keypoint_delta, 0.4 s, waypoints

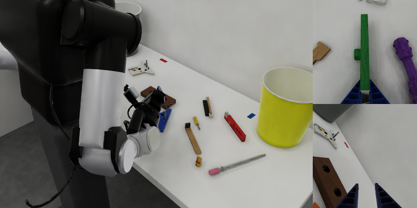R -6 690 964, 11 1 99, 64 -77 -7, 25. L -277 805 1170, 56 64 53, 69 0 -73, 12. Camera 822, -1 62 78, 100 1 0

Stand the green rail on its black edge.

R509495499502509498503522500 L501501499507499492492500509
